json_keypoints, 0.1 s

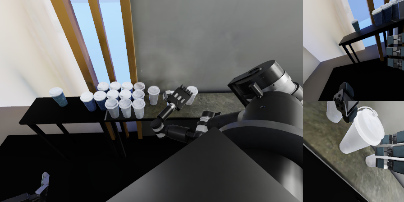R 550 -561 137, 41 -4 -91, 34 93 11, 78, tips -109 -50 141, -140 -149 135, -107 -159 139, -81 -178 131. L 480 412 94, 89 31 -34, 32 -95 -3, 114, tips -112 41 144, -162 176 129, -136 197 130, -109 215 121. Base. Head -34 47. Camera 29 -37 880, 57 -38 -73, -55 -83 0
{"right": {"points": [500.4, -555.7, 246.2, 532.9, -606.4, 131.4, 566.5, -514.9, 142.4], "thumb": [-109.0, -49.5, 140.8], "index": [-139.9, -148.9, 135.0], "middle": [-106.5, -159.5, 138.6], "ring": [-81.4, -177.7, 131.0]}, "left": {"points": [373.5, 374.7, 135.3, 501.4, 348.7, 92.3, 458.2, 475.5, 95.9], "thumb": [-111.6, 41.4, 144.1], "index": [-162.3, 175.7, 129.0], "middle": [-135.8, 196.7, 129.8], "ring": [-109.2, 215.4, 121.4]}, "base": [0.0, 0.0, 0.000], "head": [-0.599, 0.814]}

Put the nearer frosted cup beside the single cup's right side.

{"right": {"points": [501.3, -553.9, 262.5, 533.7, -604.1, 147.5, 566.9, -513.0, 158.6], "thumb": [-109.7, -49.5, 140.8]}, "left": {"points": [373.6, 374.5, 135.1, 501.6, 348.6, 92.4, 458.3, 475.4, 95.9], "middle": [-135.4, 196.2, 130.0], "ring": [-108.7, 214.8, 121.7]}, "base": [-0.2, -0.1, 0.000], "head": [-0.596, 0.814]}
